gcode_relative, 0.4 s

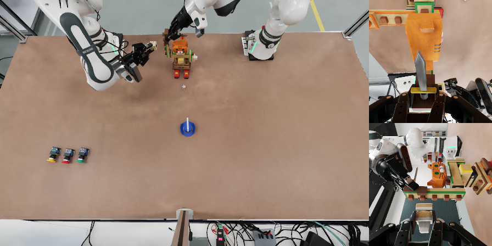R 163 -166 243, -66 75 1, 0 2 -100, 31. L 123 -72 277, 0 -67 -74, 100 -3 3, 39. Camera 826 28 928, -33 -2 -94, 0 100 -2

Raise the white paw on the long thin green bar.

T1 G91 G1 X-13.9 Y9.4 Z17.8 A-1.0 B-0.5 C0.4 S0.2
T2 G91 G1 X0.0 Y0.0 Z0.0 A0.0 B0.0 C0.0 S0.4
